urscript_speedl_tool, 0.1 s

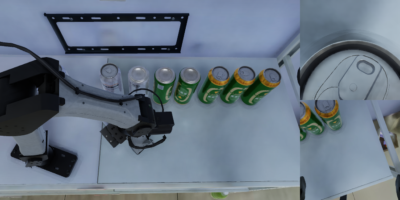R 410 404 175, 13 89 45, 96 1 -29, 98. L -73 687 237, -31 89 33, -71 1 -70, 93. Camera 713, 4 90 43, 100 -4 0

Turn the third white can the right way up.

speedl(in_tool([0.000, 0.000, 0.000, 0.00, 0.00, 0.00]), a=5) # right
rq_move(0) # right
speedl(in_tool([0.000, 0.000, 0.000, 0.00, 0.00, 0.00]), a=5) # left
rq_move(10) # left
